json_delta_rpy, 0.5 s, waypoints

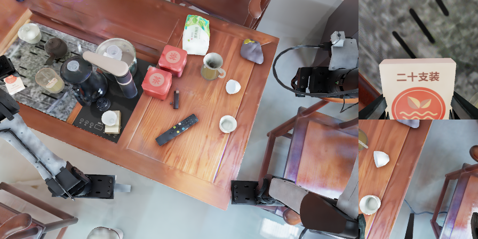R 273 -353 316, 47 0 -88, 2 -100 2, 98. L 391 656 40, 12 8 -99, 57 -82 0, 55. Camera -6 -11 819, 31 0 -95, 4 -100 1

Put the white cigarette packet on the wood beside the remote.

{"left": {"position": {"x": -3.3, "y": 0.8, "z": 5.6}, "rotation": {"roll": -0.4, "pitch": 0.4, "yaw": 0.3}, "grip": 0.52}}
